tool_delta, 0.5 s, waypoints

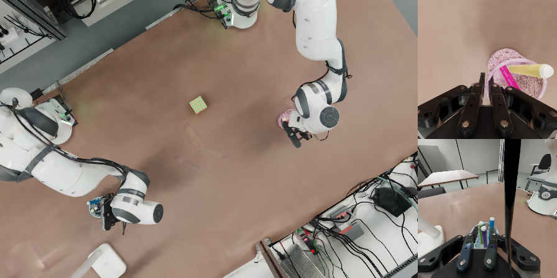R -476 1250 -245, -83 55 -5, -6 0 100, 32. L 394 1297 110, 0 100 0, -54 0 84, 5. Camera 1382, 0 100 4, 100 0 0

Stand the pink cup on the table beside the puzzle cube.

R529481472506483493500 L569541456500499491495
